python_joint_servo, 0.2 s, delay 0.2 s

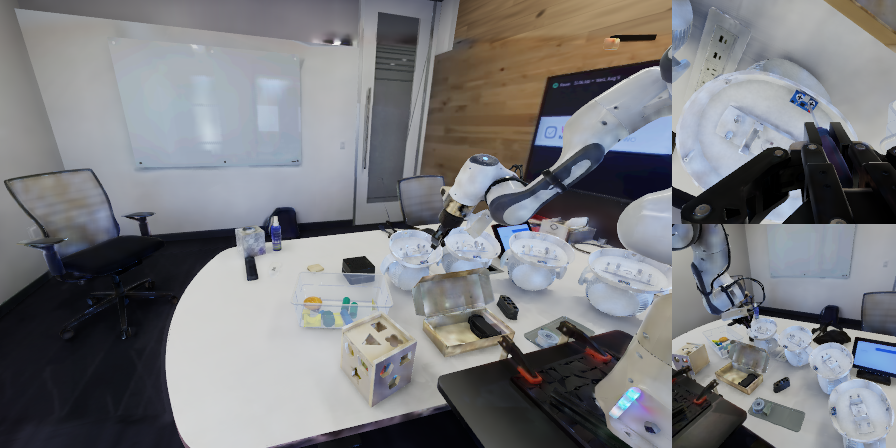R joints -65 38 62 -132 -87 153 33, 580 27 263, 40 -1 -92, -46 86 -21, 14. Camera -150 634 655, 89 -29 -35, -29 -96 3
arm.servo_j([-1.135, 0.655, 1.085, -2.300, -1.521, 2.673, 0.582])
arm.gripper.move(0.014)

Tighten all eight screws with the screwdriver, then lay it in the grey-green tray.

arm.servo_j([-1.173, 0.668, 1.088, -2.302, -1.523, 2.692, 0.252])
arm.gripper.move(0.000)
